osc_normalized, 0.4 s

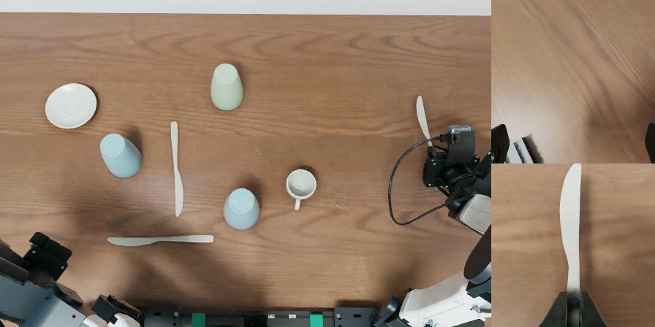R 367 -396 39, 79 5 -61, 8 -100 3, 10. L 99 410 160, 36 58 -73, 85 -53 1, 90. Camera 28 35 899, 34 -1 -94, 0 -100 1

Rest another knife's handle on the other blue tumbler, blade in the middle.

[0.000, 0.004, -0.002, 0.002, 0.007, 0.001, 1.00, 0.000, 0.000, 0.000, 0.000, 0.000, 0.000, -0.97]
